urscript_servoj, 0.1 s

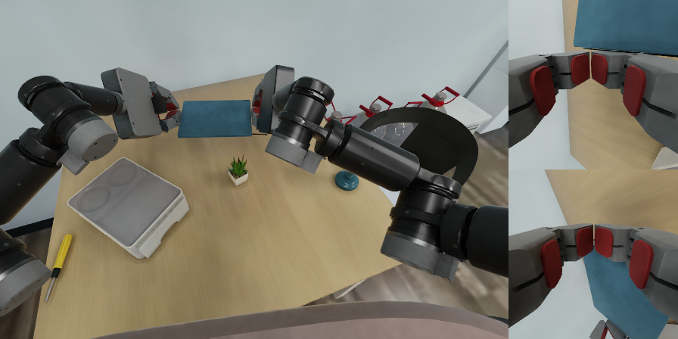R joints -44 116 -146 64 -14 -78 -19, 696 -88 190, 76 11 -64, -65 21 -73, 5. L joints -136 -98 138 -80 -2 75 36, 713 165 189, 72 -23 -65, -68 -9 -72, 6. Torso joints 17. Base. Head -7 52. Camera 77 -9 672, 61 -7 -79, -12 -99 0
servoj([-0.7745, 2.0219, -2.5545, 1.1098, -0.2497, -1.3625, -0.3382]) # right
rq_move(242) # right
servoj([-2.3666, -1.7090, 2.4013, -1.4007, -0.0369, 1.3104, 0.6258]) # left
rq_move(239) # left
set_torso([0.017])
set_base([0.000, 0.000, 0.0000])
set_head([-0.1213, 0.8989])

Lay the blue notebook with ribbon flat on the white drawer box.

rq_move(240) # left
set_base([-0.007, 0.007, 0.0085])
set_head([-0.1198, 0.8981])
